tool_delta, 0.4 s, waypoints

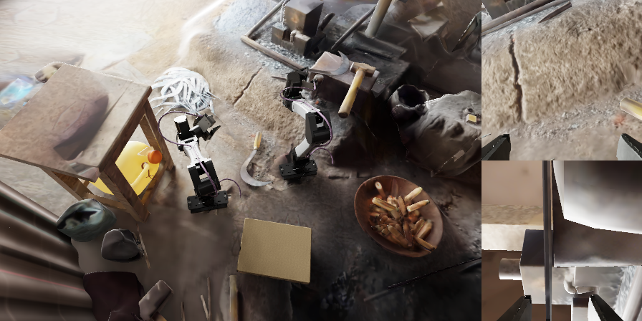R 336 951 1119, 56 -2 83, 4 100 0, 30. L -126 1032 851, 71 17 69, 62 33 -72, 58. Camera 1280, 0 85 52, 100 0 0

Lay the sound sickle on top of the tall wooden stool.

R490495437501496497499 L500500500
